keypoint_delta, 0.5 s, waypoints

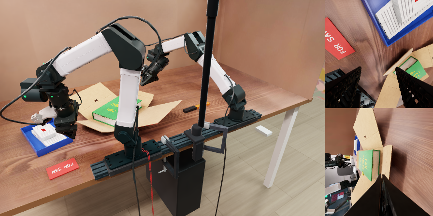R -111 484 1122, -63 58 -52, 26 79 56, 0. L -329 465 673, 0 96 28, -21 -27 94, 72. Camera 565, 0 49 87, 100 0 0

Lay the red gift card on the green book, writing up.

R513514509503511505506510505 L506501460450527443517490438
